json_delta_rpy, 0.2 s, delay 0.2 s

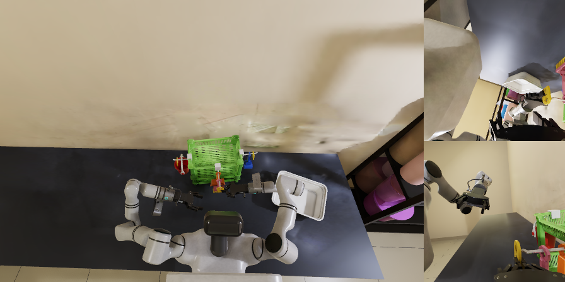R 310 -26 257, -3 98 -19, 100 1 -9, 5. L 207 92 361, -7 -92 -39, 94 7 -32, 63. Camera -126 14 1422, 54 2 -84, 3 -100 -1

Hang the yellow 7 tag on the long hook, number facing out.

{"right": {"position": {"x": 3.6, "y": 0.7, "z": -1.0}, "grip": 0.00}, "left": {"grip": 1.00}}
